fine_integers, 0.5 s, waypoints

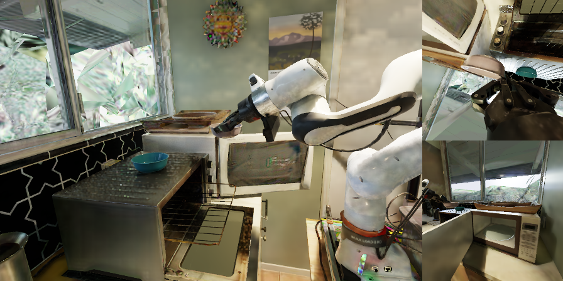R 460 82 370, 84 -21 -50, 8 96 -27, 6. Camera 220 762 499, 36 -91 -23, -93 -36 -4
46009,8199,37050,-732,21091,-3397,607

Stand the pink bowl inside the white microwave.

43943,-13791,42482,-1612,20847,-3034,0
